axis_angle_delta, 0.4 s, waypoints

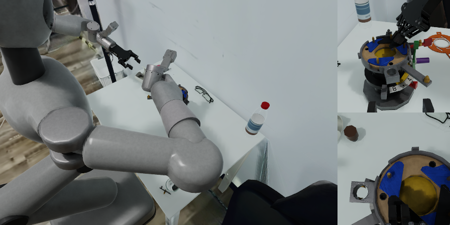R 447 -32 203, 54 34 -77, 54 -84 0, 5. L 397 169 247, 28 -91 -31, -96 -29 0, 50. Camera 21 -565 878, 39 49 -78, 78 -63 0

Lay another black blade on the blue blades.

right position: 0.2 1.2 -1.0; rotation: -0.05 0.16 0.99 1.3; gripper: 0.0
left position: 0.1 0.0 0.1; rotation: 0.88 -0.46 -0.10 0.1; gripper: 5.0
